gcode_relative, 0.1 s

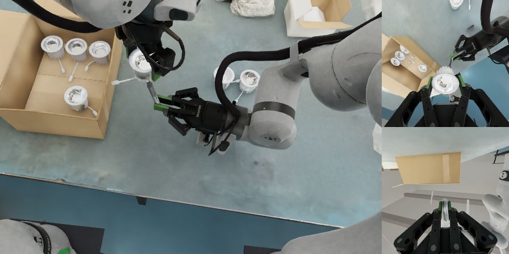R 380 61 157, 12 99 4, -99 12 0, 15. L 388 95 301, 0 4 -100, -60 -80 -3, 66. Camera 0 0 850, 42 -3 -91, 10 -99 8

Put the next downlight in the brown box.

T1 G91 G1 X0.0 Y0.0 Z0.0 A0.0 B0.0 C0.0 S0.0
T2 G91 G1 X0.0 Y-0.2 Z-2.4 A0.2 B0.0 C0.0 S25.3
